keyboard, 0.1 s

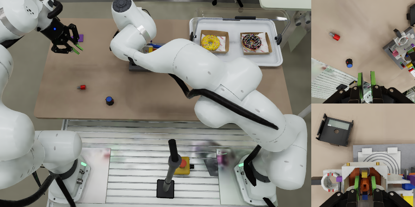R -101 952 740, 5 97 25, 100 -4 -5, 25. L -321 819 617, 42 91 -2, 58 -25 77, 18. Camera 1051, 0 91 42, 100 0 0

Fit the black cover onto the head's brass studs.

R> a1 r7 s2 z6 L> d2 f2 w5 e1 z7
